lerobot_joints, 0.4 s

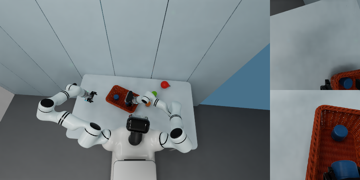R joints 61 110 -134 -66 56 49 -15, 374 78 116, 21 46 -86, 95 -29 8, 51. L joints -38 -33 -31 -94 -113 40 104, 350 369 233, 27 -13 -96, 86 -41 30, 61. Camera -123 7 1336, 46 1 -89, 6 -100 2
{"right_j1.pos": 60.7, "right_j2.pos": 110.1, "right_j3.pos": -133.6, "right_j4.pos": -66.1, "right_j5.pos": 55.6, "right_j6.pos": 49.2, "right_j7.pos": -15.1, "right_grip.pos": 82, "left_j1.pos": -38.2, "left_j2.pos": -32.7, "left_j3.pos": -31.1, "left_j4.pos": -93.9, "left_j5.pos": -112.9, "left_j6.pos": 40.1, "left_j7.pos": 104.4, "left_grip.pos": 98}

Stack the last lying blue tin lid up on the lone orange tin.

{"right_j1.pos": 65.3, "right_j2.pos": 103.8, "right_j3.pos": -137.8, "right_j4.pos": -75.4, "right_j5.pos": 52.4, "right_j6.pos": 56.6, "right_j7.pos": -19.0, "right_grip.pos": 16, "left_j1.pos": -38.2, "left_j2.pos": -32.7, "left_j3.pos": -31.1, "left_j4.pos": -93.9, "left_j5.pos": -112.9, "left_j6.pos": 40.1, "left_j7.pos": 104.4, "left_grip.pos": 100}
